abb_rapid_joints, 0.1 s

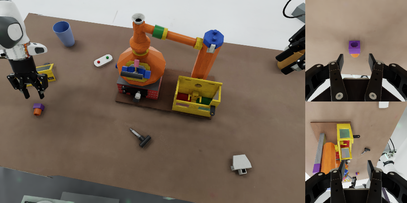R joints 41 4 -46 -89 34 79 87, 525 -279 352, -19 50 -84, -98 -7 18, 48. L joints -5 11 17 -115 0 96 7, 425 535 70, -49 -8 -87, 17 -99 0, 56. Camera 140 4 763, 45 8 -89, 19 -98 1
T_ROB_R: MoveAbsJ [40.8,4.2,-45.7,-88.9,33.5,78.9,87.4], vmax, fine, tool0;
T_ROB_R: g_MoveTo 47.9;
T_ROB_L: MoveAbsJ [-5.2,11.2,17.1,-114.9,-0.2,96.4,6.6], vmax, fine, tool0;
T_ROB_L: g_MoveTo 56.0;

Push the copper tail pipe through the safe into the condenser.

T_ROB_R: MoveAbsJ [40.7,4.2,-45.6,-88.9,33.5,78.9,87.4], vmax, fine, tool0;
T_ROB_R: g_MoveTo 48.1;
T_ROB_L: MoveAbsJ [-5.0,12.0,17.1,-116.2,0.2,99.0,7.5], vmax, fine, tool0;
T_ROB_L: g_MoveTo 56.1;
